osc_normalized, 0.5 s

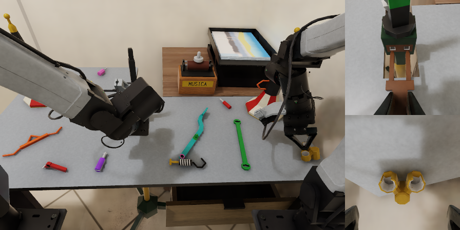R 221 -383 61, -20 -43 -88, 91 -42 0, 84. L 268 84 61, 77 1 -64, 1 -100 -1, 13. Camera -166 -14 465, 75 -2 -66, -1 -100 3

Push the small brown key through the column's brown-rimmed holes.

[0.000, 0.000, 0.000, 0.000, 0.000, 0.000, -0.70, 0.063, 0.003, 0.001, 0.000, 0.000, 0.000, 1.00]
